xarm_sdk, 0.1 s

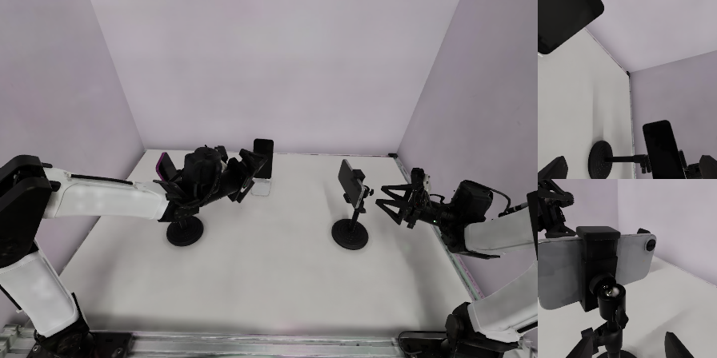R 327 -307 186, 54 84 -6, 84 -54 2, 54. L 367 37 231, 73 -64 -23, -5 -39 92, 94. Camera -171 3 672, 75 0 -66, 1 -100 2
right.set_servo_cartesian([327.4, -307.2, 185.9, 165.3, -86.4, 72.3])
right.set_gripper_position(490)
left.set_servo_cartesian([367.1, 37.4, 231.1, 104.2, -18.2, 44.3])
left.set_gripper_position(844)

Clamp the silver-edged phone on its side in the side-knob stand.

right.set_servo_cartesian([316.4, -303.6, 182.8, 175.4, -86.6, 64.0])
right.set_gripper_position(494)
left.set_servo_cartesian([367.1, 37.4, 231.1, 104.3, -18.2, 44.1])
left.set_gripper_position(850)
